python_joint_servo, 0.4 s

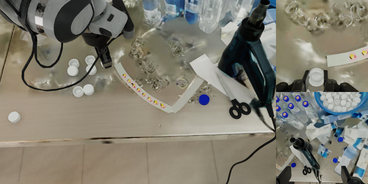R joints -1 -59 -1 -156 9 117 1, 339 -360 372, 35 14 -93, -6 -98 -17, 89. L joints -22 20 -4 -133 5 153 42, 465 158 16, 0 1 -100, -95 -30 0, 29. Camera -17 8 700, 47 7 -88, -3 -99 -10
right.servo_j([-0.015, -1.038, -0.014, -2.730, 0.160, 2.035, 0.014])
right.gripper.move(0.089)
left.servo_j([-0.378, 0.355, -0.067, -2.325, 0.087, 2.671, 0.735])
left.gripper.move(0.029)

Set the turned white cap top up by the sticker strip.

right.servo_j([0.050, -0.954, 0.020, -2.677, 0.313, 1.958, 0.153])
left.servo_j([-0.334, 0.313, -0.104, -2.342, 0.035, 2.653, 0.784])
left.gripper.move(0.001)
